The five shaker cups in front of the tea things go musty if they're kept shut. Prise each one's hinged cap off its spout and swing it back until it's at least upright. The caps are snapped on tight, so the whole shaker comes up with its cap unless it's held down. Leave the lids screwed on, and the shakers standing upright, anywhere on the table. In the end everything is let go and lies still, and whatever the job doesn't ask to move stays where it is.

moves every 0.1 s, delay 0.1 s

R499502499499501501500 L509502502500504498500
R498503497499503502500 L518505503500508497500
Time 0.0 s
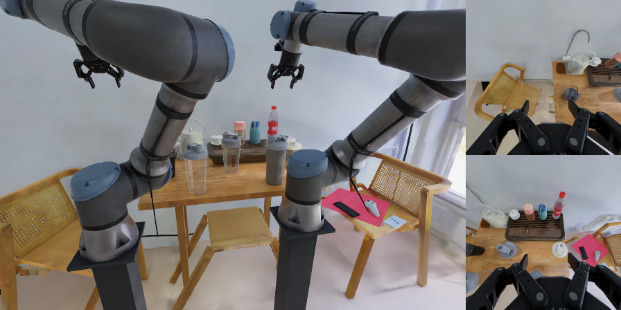C519 R555511502491588547598501518087 L379509469493587548598498519088

R497506495497506503500 L535509506500516494500
R496509493496508504500 L548512509500522491500
R494512490495511505500 L567517511502529487500
R493514487494513506500 L581520512503535483500
R492516485493515507492 L593521512505539479500
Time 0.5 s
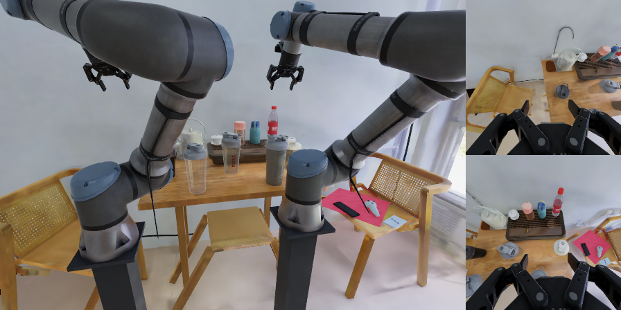C519 R554513500491589544599505511087 L393513472510587548599489498088

R492518484492516508492 L601522511507541475500
R491519484491517508489 L606521509509541471500
R491520483491518508489 L608519508510540468500
R490520483491518508489 L609517505511536464500
R490520482491519507493 L610515503512533461500
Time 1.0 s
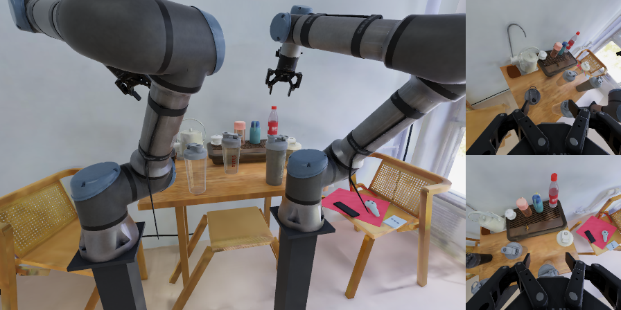C519 R552519496491592538599513492078 L424519476553574541583465456088

R490521481490520507490 L610514500511528458500
R490521481490520507491 L610513498511525456500
R490522480490521507489 L609513496509519455500
R490522479490522506491 L608513495507514455500
R490523479489523506489 L606515493505507457500
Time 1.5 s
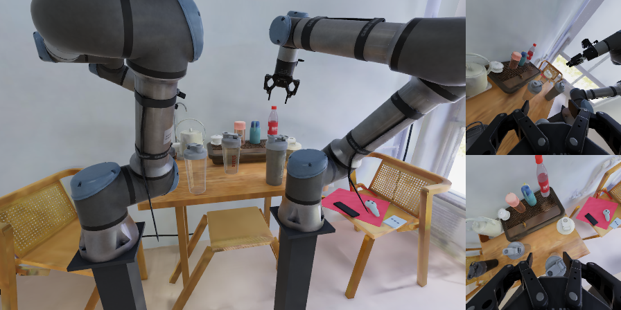C519 R549525490491595531594518470067 L457524476589536528545443431088

R490523478489523505491 L605517491503501460500
R489524477489524505492 L603523489502495468500
R489524476488525504494 L600527488501491475500
R492519481491519503500 L576525490500491485500
R492519481491520502500 L574531488502489495500
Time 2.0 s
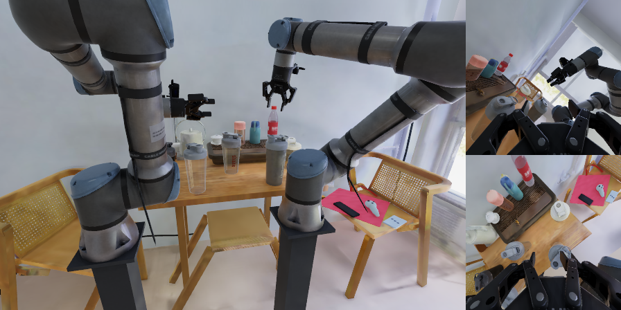C519 R546532483493597521582518446058 L489528474595500530522434429088

R492520480491521502500 L574538486504487502500
R491522478490524502500 L578548482510486511500
R490524475489526501500 L581557479514485519500
R490525474488527501500 L578567476520486527500
R490525473488528500500 L575574474524487533500
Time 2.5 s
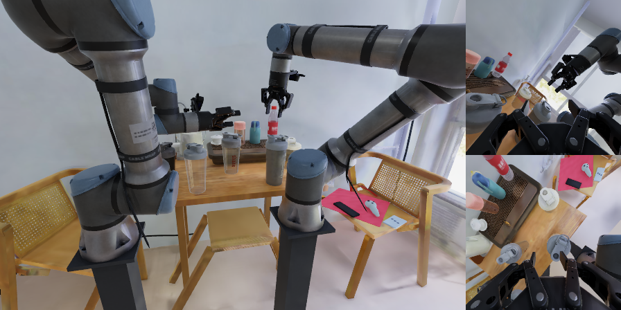C519 R543538477495599513567513427058 L512541471590503543537442427088

R490523475489526499500 L566575475527490535500
R491522476490524498500 L558574477528492536500
R493519480492521498500 L547566480526494532500
R494516483493518498500 L538557483523496528500
R496513487495514498500 L528544487519497522500
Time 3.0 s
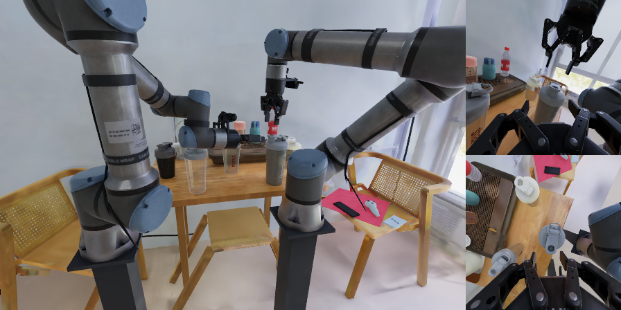C519 R541544470498600504546504411058 L530562464581521555558479421088

R497510490496510498500 L521534490515498517500
R498507493497507499500 L515523493511499512500
R498505495498505499500 L510516496508500508500
R499503496498503500500 L506509498505500505500
R499502498 L504505499503500503500
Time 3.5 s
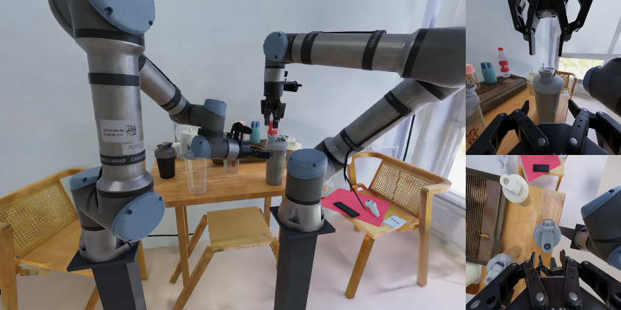C519 R540546468500600501538501408058 L535571462577525559561498421088

R499502498 L502502500
hold
hold
hold
hold
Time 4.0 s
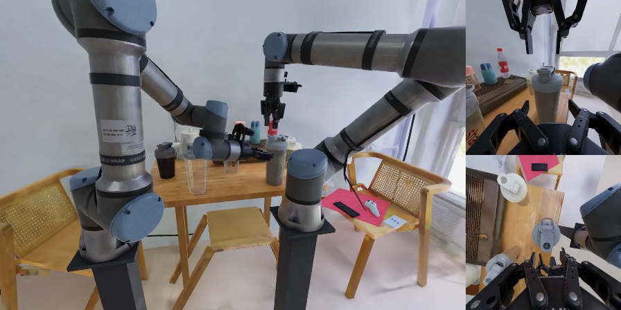C519 R540547467499600500538500407058 L536571462576526559561500421088

R503508501500502499500 L510503507
R507515503500503499500 L520505514
R506522503501503499500 L528508521
R506527503 L534510525
R504528502 L534510525
R502528501 L532510524
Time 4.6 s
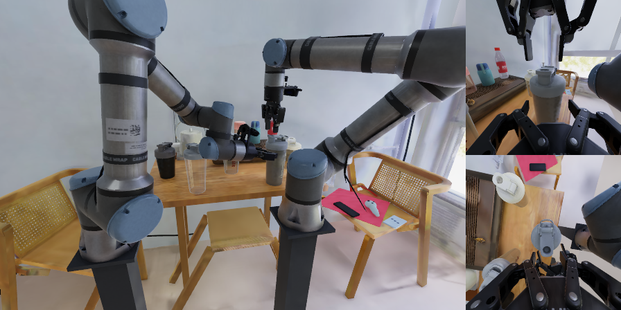C519 R541552468500600500535500406058 L542573467576526559561501421088

R501523501500501500492 L527507520
R501518501500501500492 L522505516
R501512501500500500460 L515503511499500499460
R500508501500500500460 L509502507499500499460
R500504500500500500460 L505502503499500500460
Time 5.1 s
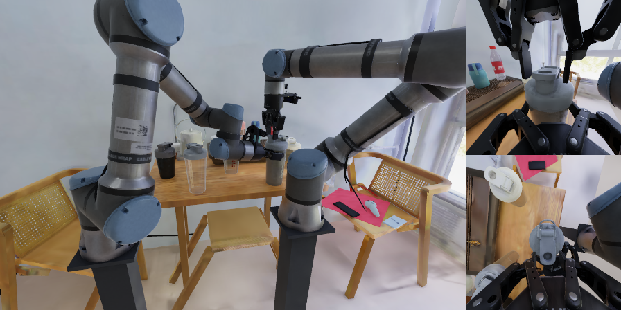C519 R542558468500600500535500406049 L549575473576526559561500421088

R500502500500500500460 L502502502
R500500500500500502460 L501501500500500500460
R500498500499500503465 L501501500500500500460
R500496500497500509465 L500501500500500500460
R500493500495500515465
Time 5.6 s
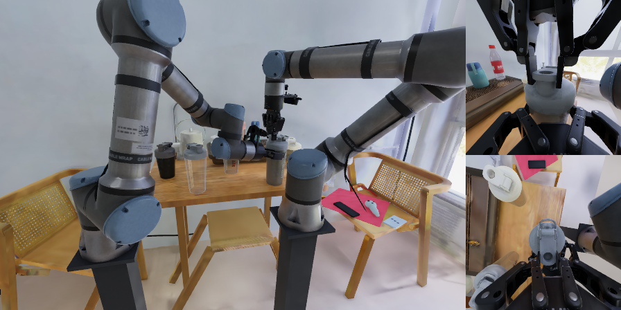C519 R542559468499600500534500406034 L550575473576526559561500421079

R500489500492500523490
R501485501490500529490
R502483502490500532490
R503482503490500533490
R503485503492500528490
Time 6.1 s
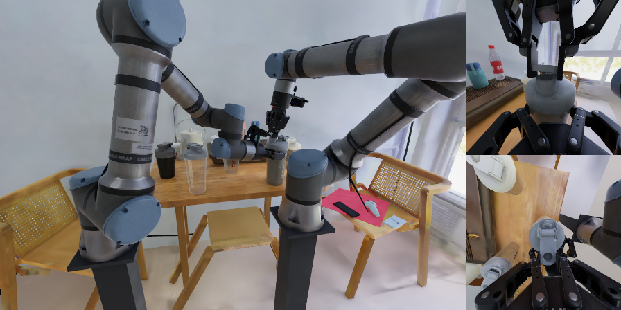C519 R542555468473596489535499406034 L550575473577526559561500421079

R504488503493500523490
R503491503496500516514
R502494502498500510513
R492494499499500506513
R482494495500500502513
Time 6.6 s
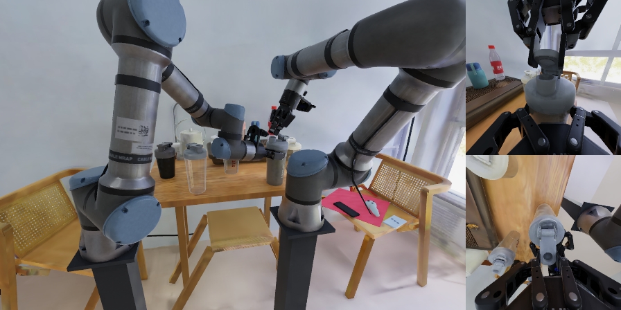C519 R542553468456588483535500406034 L550575473577526559561500421079

R474495493500499496513
R470496491500498490500
R478501492500497476460
R486504495499495464460
R494505498499496454460
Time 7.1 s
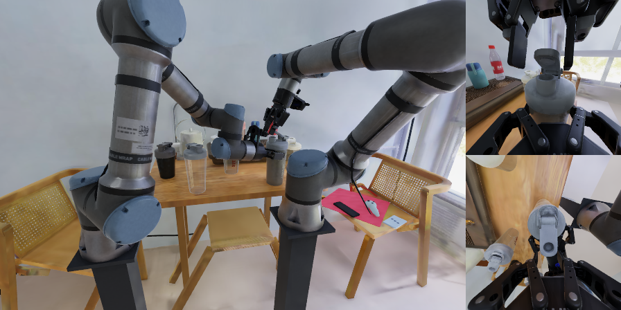C519 R535553466466592481536494407047 L550575473576526559561500421079

R500506500499496448490
R505505503499498444466
R508504504499499443480
R512497506500499456494
R514490507500499470500
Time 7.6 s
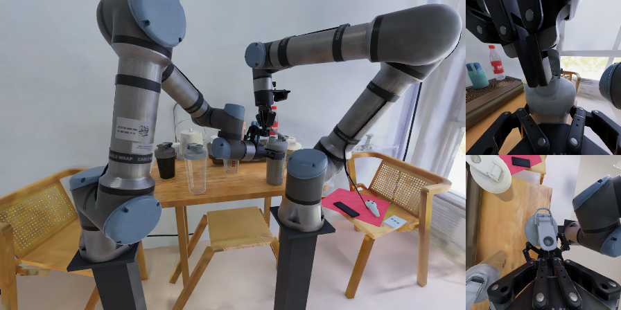C519 R537555465520596479529473408006 L550575473576526559561500421079

R522479510501499483500
R530471512501500492500
R540471515501500496500
R549474518
R548484517
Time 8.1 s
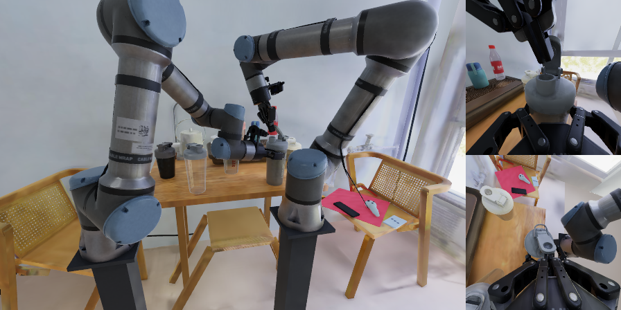C519 R545549469534592480525470408005 L550575473576526559561500421079

R544494516
R534500512
R525504509
R517506506
R512506504
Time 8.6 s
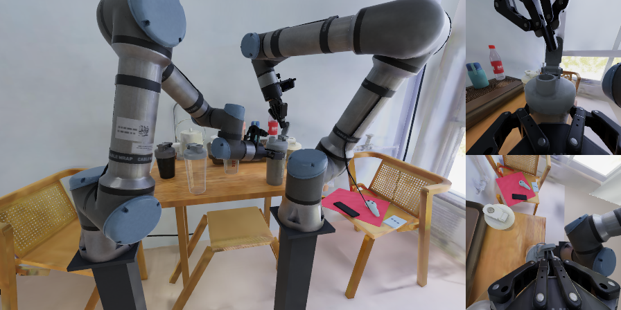C519 R556548473534592480525470408005 L550575473576526559561500421079

R507504502
R504502502
R502501501
hold
hold
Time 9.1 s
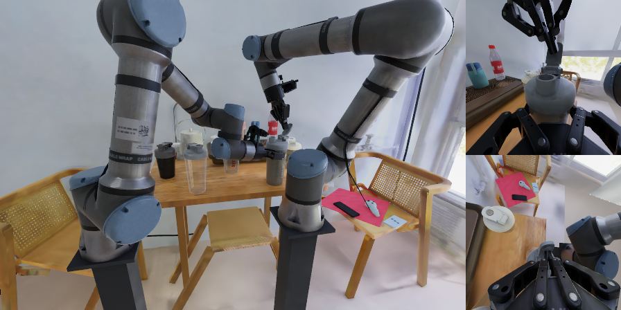C519 R557549473534592480525470408005 L550575473576526559561500421079

hold
R499499500
R498498500
R496493499 L501498500
R493488498 L502496500
R491480497 L508493500
R489474497 L515490500500502500490
R490474509503510501514 L530489501500503500490
R490476521506520502514 L543489501500505499490
R495482537509535501526 L557491502500506499490
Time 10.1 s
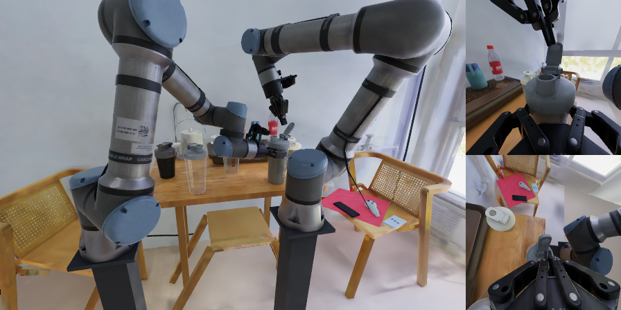C519 R554542474533592480522472407005 L554574473577526558560500420079

R500487549511546500526 L568493503500508499490
R508496556510554499532 L574496503501508500490
R515503559508559497525 L577498503501508500490
R520509555506557497529 L571500502501508500490
R523513550503555497523 L564502502501507500490
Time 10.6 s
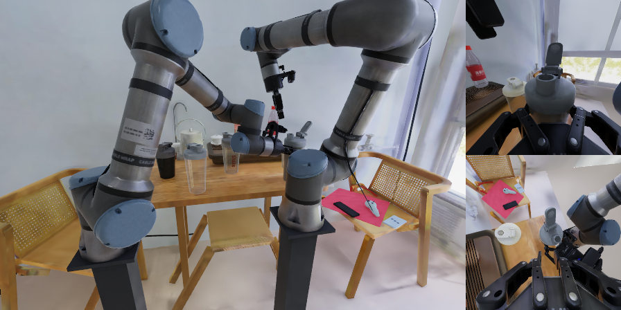C519 R556541489522594475472481406038 L574573475581526552554500416079

R522514542502547497520 L550505501500506499490
R520514535501540497514 L538506500500504499490
R516512527500531498509 L525506499500503499490
R513509520500524499500 L515506499
R509506514500517499500 L509504499
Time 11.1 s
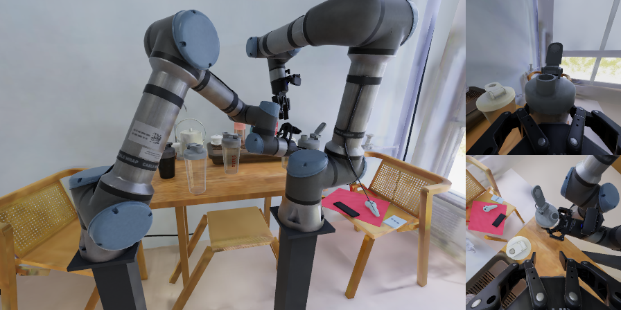C519 R561545500512594468434484426058 L586575476583526548550500414079

R506504510500512500500 L505502499
R503502506500507500500 L503501498
R501501504500504500500 L502501498
R500500502 L502501498
L502501498
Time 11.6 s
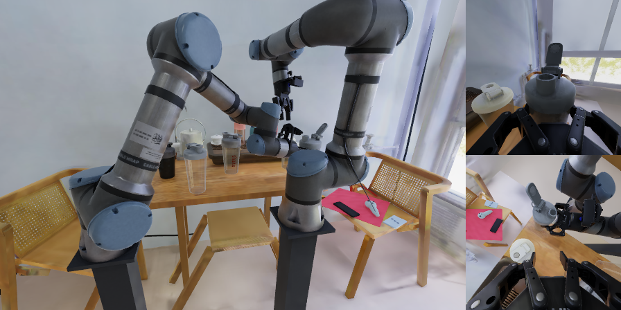C519 R563546502510594467428484433058 L587575476584525548550500413079

L502501498
L502501498
L501501498
L501501498
L501501498
L501501498
L501501498
L501501498
L501501498
R503504505499505499500 L501501497500500500514
R507507509498510497500 L501501497500500500509
R512514518497518495500 L496500495500500500509
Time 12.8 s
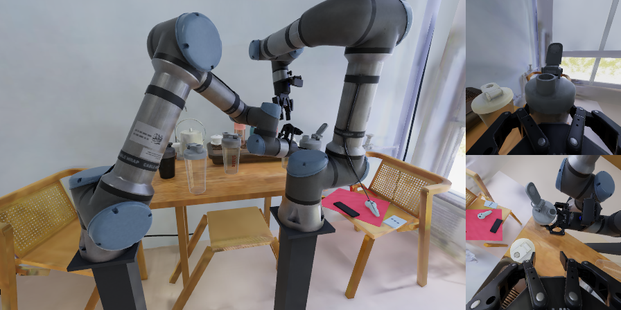C519 R563546503509594467426484435058 L587575476584525548550500413079

R517519525496525493500 L491500492500501500509
R523527534494535490500 L481496487500501500508
R528533542493543489500 L473489484
R531536545493546488500 L460496488500502506500
R532537546493546488500 L450505492499504513500
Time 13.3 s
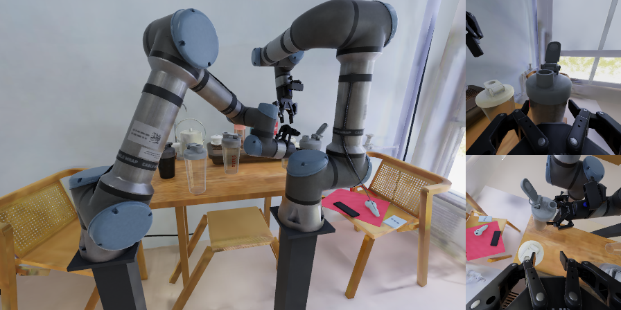C519 R569553512505591459408489463058 L582576473584526548550500413088

R529533541494541489500 L440516510497503518500
R525530536495536491500 L433524525496503522500
R520524528496528493500 L444525549495500518500
R515519522497522494500 L457525568494497514500
R511513516498515496500 L479520576494495507500
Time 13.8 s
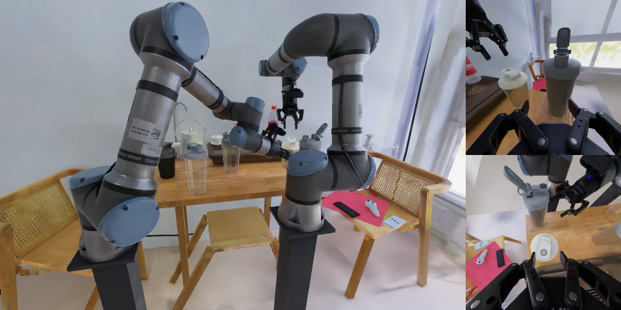C519 R576562523497589454400498501058 L564582480578544545548505412088

R507509511499510497500 L496519579495494503500
R504505507500506498500 L507515570496494499500
R502503504500503499500 L514511561497495497500
R501502502 L515508547498497497500
L514505536499498497500
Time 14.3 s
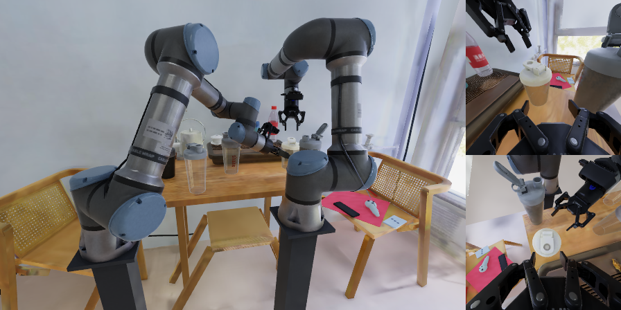C519 R578564526496588453400500510058 L563587501575547547553502415088

L511503525
L508501517
L506500510
L504499505
L503499503
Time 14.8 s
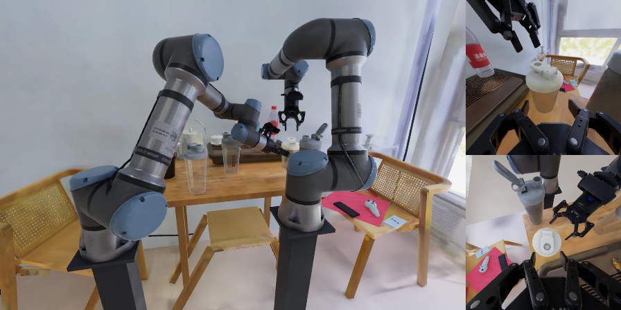C519 R578564526496588453400500510058 L566588507575546548554500416088

L502499501
L502498501
L501498500
L501498500
L501498500
L501498500
L501498500
L501498500
L501498500
L501498500
R500504498500503500500 L505500508500499499500
R499508496500505501500 L508502515
R499516492500505501500 L517509520
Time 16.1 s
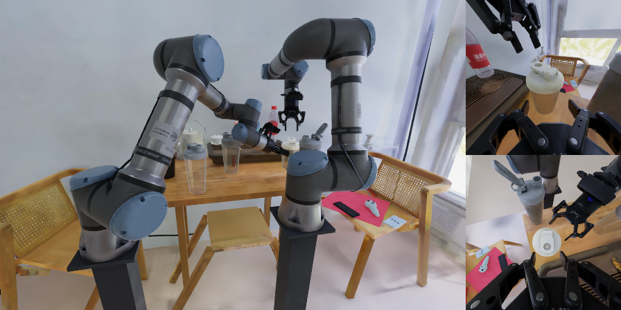C519 R578565526495588453401500511058 L567588508575545548554500416088

R498522488500504501500 L524516522
R498525486 L527518521
R498526485 L529519519
R498522488 L525515515
R498518490 L521512512
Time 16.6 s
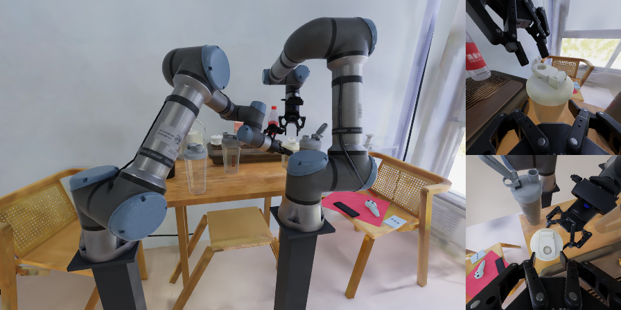C519 R577572522493588453401500514058 L574592515575545548554500416088

R499512493500500500460 L514509508500500500460
R499507496500500500460 L509507504500500500460
R499503498501500500460 L504506502500500500460
L502505500
R499499500502500499460 L501505500500500500460
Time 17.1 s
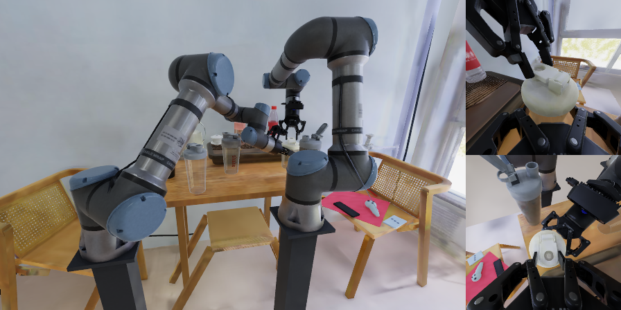C519 R577575521492588453401499515039 L577593517575545548554500416083

R500498500504499499461 L500505500500500500460
R500496500510499498461 L500505500500500500460
R500494500515499497461 L499505499
R499491499524500496490 L499505499
R499488499530500495490 L499505499
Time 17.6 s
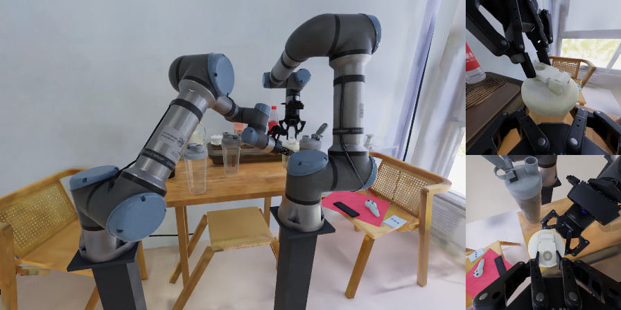C519 R577574521494592462401500514039 L578593517576544549554500416083

R499487498533500494490 L499505499
R499486497534500494490 L498505499
R499488497529500495490 L498505499
R499491497524500496490 L499505499
R499494498516500498514 L499505499
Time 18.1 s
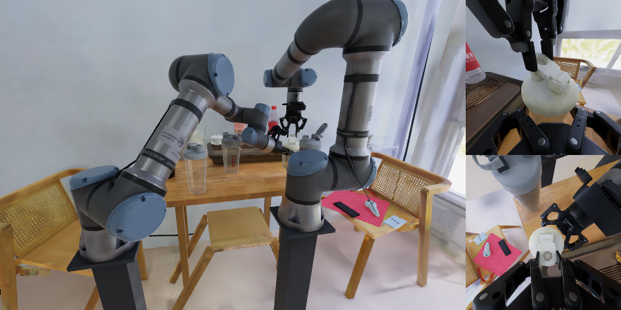C519 R577571520499600493401500514039 L578593517576544549554500416083

R499496499510500499513 L499505499
R501498510506500499513 L499505499
R504499520503500500513 L499505499
R505501529498500500513 L499505499
R507501533494500501500 L499505499
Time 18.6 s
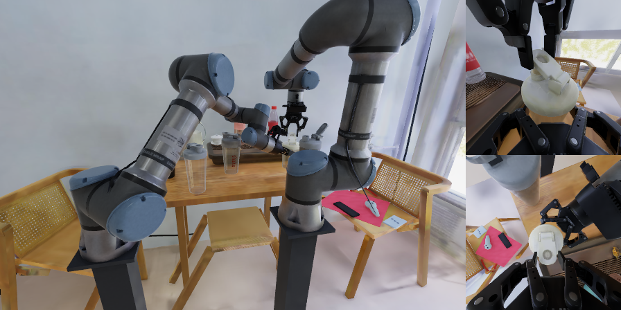C519 R577570522500600501401500514052 L578593517576544549554500416083

R506502526488500502460 L499505499
R503503516483500503460 L498505499
R501503506479500504460 L498505499
R500503499476500504490 L499505499
R499497492481500503462 L499505499
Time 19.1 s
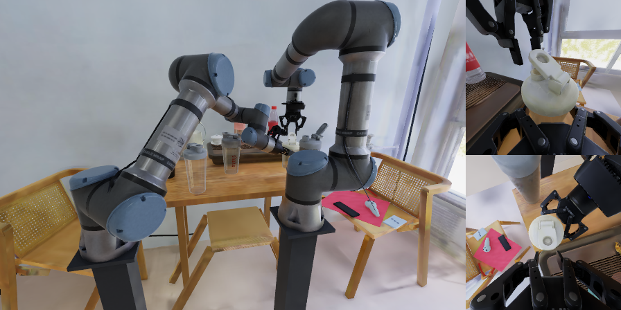C519 R579571528498599486401500515029 L578593517576544549554500416083

R498491488487500502476 L499505499
R497481479492500501490 L499505499
R495473472496500501494 L499505499
R494472462 L499505499
R492474454 L499505499
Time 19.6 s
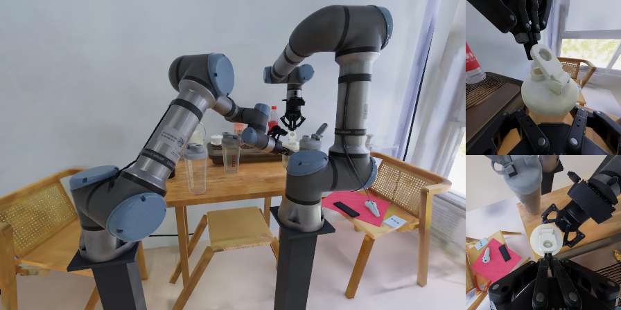C519 R578567522496597474401500515005 L578593517576544549554500416083

R492485454 L499505499
R492494458 L499505499
R494500467 L499505499
R495504476 L499505499
R496505484 L499505499
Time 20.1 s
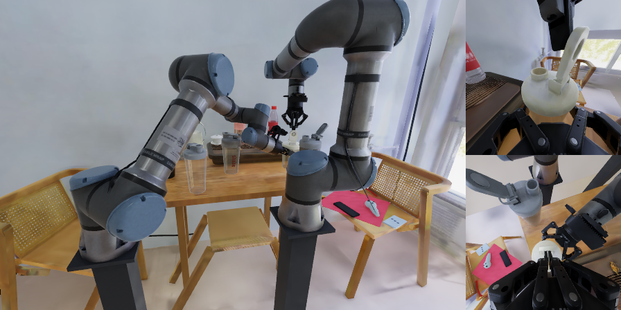C519 R576564510496596474401500515005 L578593517576544549554500416083

R497505490 L498505499
R498503494 L498505499
R499502497 L498505499
R499500498 L499505499
L499505499
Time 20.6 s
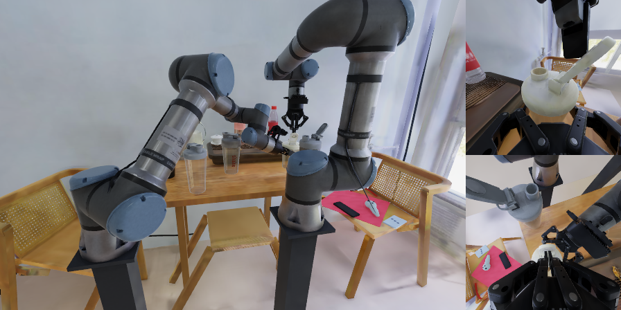C519 R576565508496596474401500515005 L578593517576544549554500416083

L499505499
L499505499
L499505499
L498505499
L498505499
L498505499
L499505499
L499505499
L499505499
R500500502 L498505499499500501514
R501499503 L498505498499500501505
R501494506 L494503496499500501505
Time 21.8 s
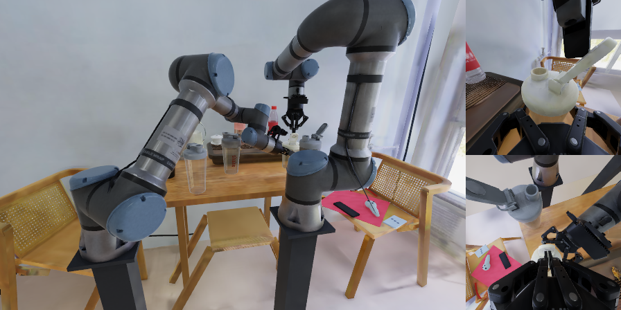C519 R576565507496597474401500515005 L578593517576544549554500416083

R502489508 L489501493499500501505
R502481510 L480495488499500501505
R502475510 L474487484
R491477509501494501494 L467486473493498501500
R480480507503489502514 L461487463486497502500
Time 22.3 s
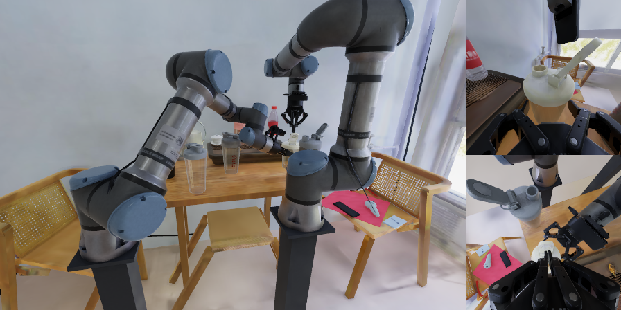C519 R576560510496597474401499514005 L573592514575545548554499416088

R465484505504481504511 L453489448476495502500
R453487504506476506511 L446490436468493503500
R445489502506472507523 L440489429463491504500
R441491500506469507518 L435488424460489504500
R438493498506468507517 L431488425460487505500
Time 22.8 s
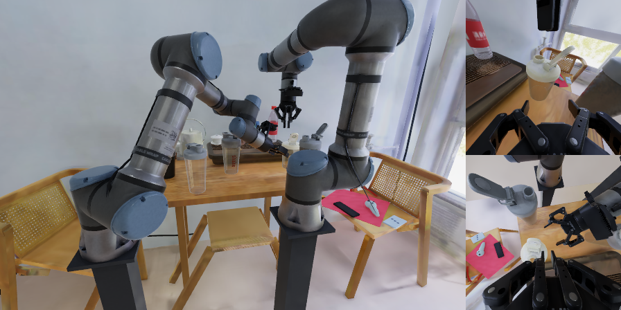C519 R563556511496598478400494492016 L558588497571559538560477423088

R437493497507467507518 L427487426459486505500
R435494495507466508525 L421487434460485505500
R433494495508465508520 L416486441461484506500
R431494494508464508525 L410486457465485505500
R430494493509463508520 L405486470469485505500
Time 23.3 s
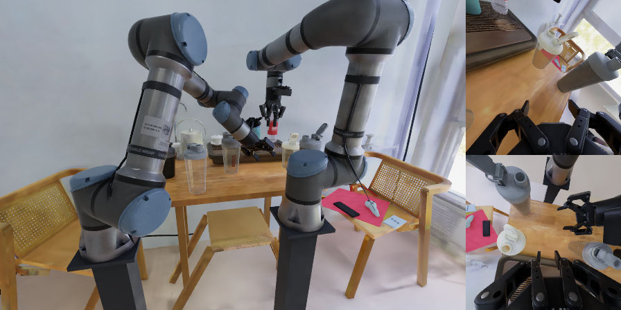C519 R544554510495599484410488458040 L535584477564574520571453448088

R429494492509462508517 L403487489477489504500
R428494491510461508512 L402487503484493502500
R427495491511461508507 L406489520496500499500
R426495490511460509500 L410490532506505496500
R428497490512461508500 L422494542520513493500
